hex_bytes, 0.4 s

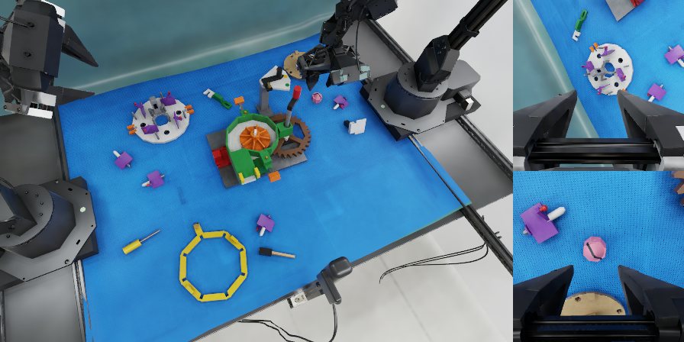R 186 586 570, -1 100 1, -96 -1 -29, 46. L -261 348 345, 42 81 41, -16 51 -85, 40. Camera 646, 2 89 46, 100 -2 0

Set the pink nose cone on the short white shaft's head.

8028047FF8008008004558008008008008008005F2
